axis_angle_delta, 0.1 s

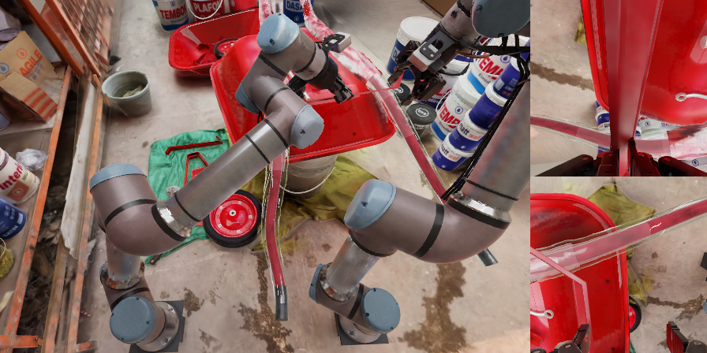R 459 -385 816, 8 28 -96, -98 -16 -13, 77. L 497 -269 785, 23 -70 -68, 97 20 12, 11. Camera -102 -20 1275, 56 -2 -83, -3 -100 0

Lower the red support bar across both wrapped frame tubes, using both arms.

right position: 0.5 0.1 -0.1; rotation: -0.04 0.27 0.96 2.1; gripper: 7.8
left position: 0.0 -0.3 -0.2; rotation: 0.37 -0.44 -0.82 0.3; gripper: 0.0
